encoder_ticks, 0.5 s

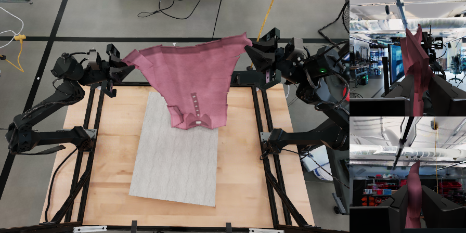R joints -30 59 82 6 -19 11, 105 -179 613, 16 89 43, 98 -18 -1, 12. L joints 42 59 59 22 36 -13, 127 154 502, 5 -95 32, -100 -5 0, 12. Camera -293 11 1046, 41 1 -91, 1 -100 0
1708,2725,2976,2121,1836,2169,12,2523,2716,2721,2299,2453,1897,12

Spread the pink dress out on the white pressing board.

1471,2772,2899,2377,1690,2334,0,2722,2967,3116,2112,2672,1860,0
